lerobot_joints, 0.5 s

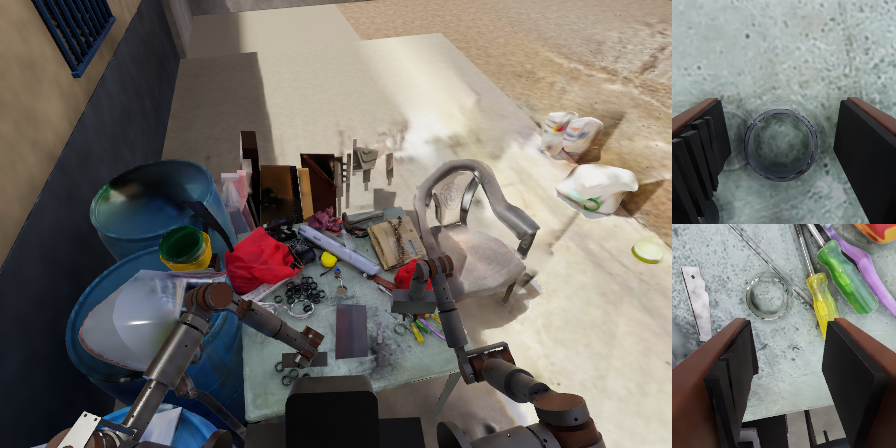R joints -59 83 89 -93 10 122 19, 488 -273 119, 1 -1 -100, -8 -100 0, 31. L joints -4 97 47 -87 110 -49 59, 388 93 20, 38 1 -93, 0 -100 -1, 48. Camera -114 -10 1256, 68 -1 -73, -3 -100 -2
{"right_j1.pos": -58.8, "right_j2.pos": 82.6, "right_j3.pos": 88.8, "right_j4.pos": -92.6, "right_j5.pos": 9.9, "right_j6.pos": 122.4, "right_j7.pos": 19.3, "right_grip.pos": 43, "left_j1.pos": -4.2, "left_j2.pos": 97.1, "left_j3.pos": 47.4, "left_j4.pos": -86.5, "left_j5.pos": 110.0, "left_j6.pos": -49.4, "left_j7.pos": 59.2, "left_grip.pos": 66}

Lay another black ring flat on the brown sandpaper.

{"right_j1.pos": -58.7, "right_j2.pos": 82.8, "right_j3.pos": 88.7, "right_j4.pos": -92.4, "right_j5.pos": 10.0, "right_j6.pos": 122.4, "right_j7.pos": 19.1, "right_grip.pos": 43, "left_j1.pos": -4.2, "left_j2.pos": 97.0, "left_j3.pos": 47.3, "left_j4.pos": -86.5, "left_j5.pos": 110.0, "left_j6.pos": -49.4, "left_j7.pos": 59.2, "left_grip.pos": 30}
